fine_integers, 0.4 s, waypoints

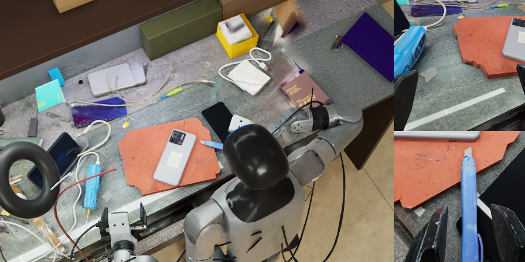R 206 -65 55, 48 50 -72, 71 -71 -2, 34. L 166 279 82, 88 -39 -26, -39 -92 4, 82. Camera -350 347 1431, 41 -22 -88, -48 -88 0
20572,-6479,5467,-24603,-10059,-9894,3419,16569,27880,8215,22554,-4206,17143,8220

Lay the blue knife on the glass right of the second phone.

22032,-5579,2060,-24531,-10171,-10191,3410,16565,27887,8218,22559,-4208,17145,8220
